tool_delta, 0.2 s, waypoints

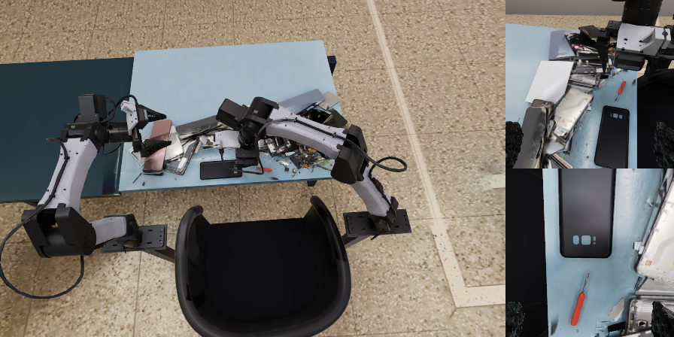R -42 899 416, -21 98 0, -9 -2 100, 84. L -260 779 436, 91 34 25, 27 0 -96, 88. Camera 1026, -1 93 38, 100 1 0

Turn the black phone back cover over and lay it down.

R500499502501500500501 L500500500500500500499
